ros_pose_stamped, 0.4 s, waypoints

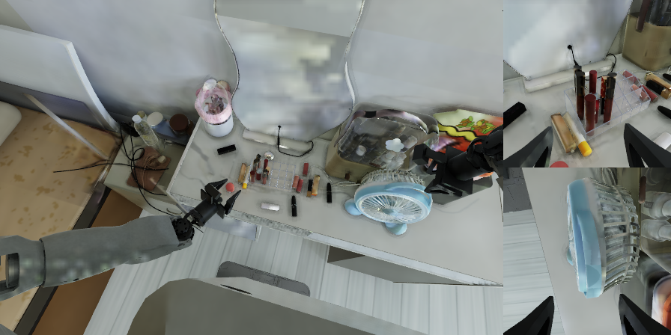R 489 -323 320, 1 8 -100, 99 -13 0, 53. L 389 207 147, 87 -44 -21, -45 -89 0, 59. Base. Head 15 66. Camera 142 72 931, 39 10 -92, 26 -96 0
right_pose: {position: {x: 0.4891, y: -0.3228, z: 0.3195}, orientation: {x: -0.752, y: -0.658, z: -0.032, w: 0.027}}
right_gripper: {position: 0.0525}
left_pose: {position: {x: 0.3886, y: 0.2068, z: 0.1468}, orientation: {x: 0.757, y: -0.180, z: 0.612, w: 0.144}}
left_gripper: {position: 0.0589}
base: {forward: 0.0000, left: 0.0000, turn_left: 0.000}
head: {pan: 0.266, tilt: 1.153}

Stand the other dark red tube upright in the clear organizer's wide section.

right_pose: {position: {x: 0.5012, y: -0.3266, z: 0.2659}, orientation: {x: -0.734, y: -0.678, z: -0.031, w: 0.030}}
right_gripper: {position: 0.0437}
left_gripper: {position: 0.0604}
base: {forward: -0.0002, left: 0.0001, turn_left: 0.000}
